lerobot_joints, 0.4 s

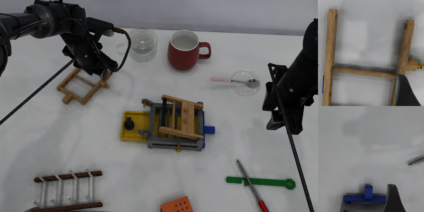R joints 7 114 -63 8 42 92, 336 -234 154, 0 10 -100, -100 -3 0, 39. L joints -12 148 -110 -3 44 9, 505 171 66, 17 -10 -98, -35 -93 3, 30. Camera 8 -16 694, 54 3 -84, 5 -100 0
{"right_j1.pos": 7.3, "right_j2.pos": 114.3, "right_j3.pos": -63.0, "right_j4.pos": 8.2, "right_j5.pos": 42.5, "right_j6.pos": 91.6, "right_grip.pos": 39, "left_j1.pos": -12.1, "left_j2.pos": 148.2, "left_j3.pos": -109.6, "left_j4.pos": -2.9, "left_j5.pos": 43.8, "left_j6.pos": 8.8, "left_grip.pos": 30}

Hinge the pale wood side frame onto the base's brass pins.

{"right_j1.pos": 7.3, "right_j2.pos": 114.3, "right_j3.pos": -63.0, "right_j4.pos": 8.2, "right_j5.pos": 42.5, "right_j6.pos": 91.6, "right_grip.pos": 40, "left_j1.pos": -11.0, "left_j2.pos": 149.9, "left_j3.pos": -112.8, "left_j4.pos": -4.8, "left_j5.pos": 43.1, "left_j6.pos": 19.4, "left_grip.pos": 30}
